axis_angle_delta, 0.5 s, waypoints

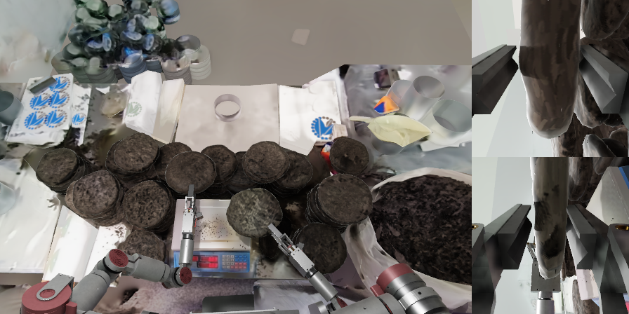R 316 -156 331, 81 57 -13, -10 -8 -99, 28. L 511 160 293, 99 -5 -11, -11 1 -99, 50. Camera 13 -15 1502, 47 -1 -88, -5 -100 -1

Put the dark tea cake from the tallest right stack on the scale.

right position: 0.4 11.0 -5.2; rotation: -0.43 0.53 0.73 5.3; gripper: 0.0
left position: 7.7 3.0 -0.6; rotation: 0.02 0.54 0.84 4.4; gripper: 1.0
